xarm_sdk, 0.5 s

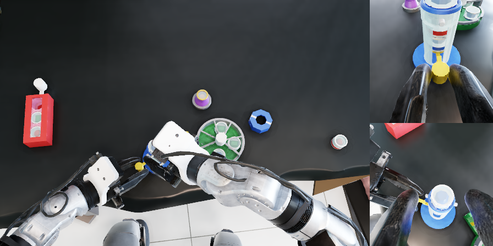R 258 56 125, 42 69 -59, 85 -53 -1, 45. L 236 101 41, 60 -68 -42, -74 -67 1, 16. Camera 91 -8 723, 35 3 -94, 9 -100 0
right.set_servo_cartesian([258.3, 56.1, 124.7, -178.7, -54.0, 57.2])
right.set_gripper_position(551)
left.set_servo_cartesian([236.4, 101.2, 41.3, 179.3, -64.9, -47.5])
left.set_gripper_position(191)

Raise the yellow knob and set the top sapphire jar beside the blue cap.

right.set_servo_cartesian([268.1, 64.7, 111.0, -178.7, -53.9, 56.8])
right.set_gripper_position(540)
left.set_servo_cartesian([236.5, 101.2, 41.3, 179.4, -64.9, -47.6])
left.set_gripper_position(0)
